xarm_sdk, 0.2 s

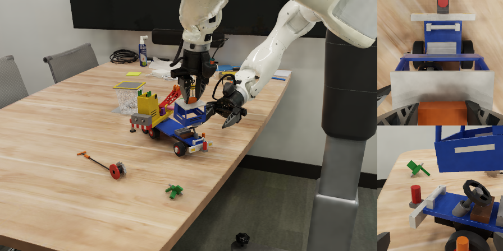R 368 -24 75, 18 95 -26, 98 -19 0, 69. L 418 56 187, 15 -10 -98, 57 82 0, 34. Camera 47 1043 529, 33 -86 -38, -93 -36 -1
right.set_servo_cartesian([368.2, -23.9, 75.3, 180.0, -75.1, 79.4])
right.set_gripper_position(651)
left.set_servo_cartesian([418.1, 55.5, 186.7, 180.0, 10.4, 145.3])
left.set_gripper_position(317)

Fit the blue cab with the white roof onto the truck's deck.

right.set_servo_cartesian([368.3, -24.0, 75.3, 179.9, -75.0, 79.4])
right.set_gripper_position(658)
left.set_servo_cartesian([418.8, 56.2, 180.0, 179.7, 10.5, 145.4])
left.set_gripper_position(210)
